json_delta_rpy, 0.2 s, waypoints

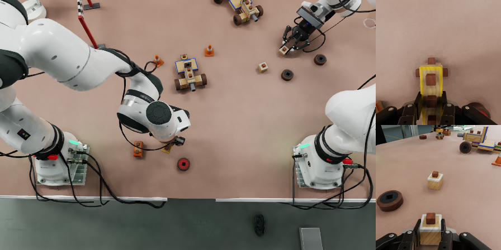R 475 -438 22, -57 64 -51, 75 66 -2, 32. L 17 81 57, 1 -2 -100, -32 -95 2, 31. Camera -264 -1 1123, 31 1 -95, 1 -100 0

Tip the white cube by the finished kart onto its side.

{"right": {"position": {"x": 1.2, "y": 10.4, "z": 2.8}, "rotation": {"roll": 1.6, "pitch": -0.5, "yaw": 0.0}, "grip": 0.51}, "left": {"position": {"x": 0.1, "y": 2.2, "z": 7.8}, "rotation": {"roll": 0.3, "pitch": 0.3, "yaw": -0.1}, "grip": 0.00}}
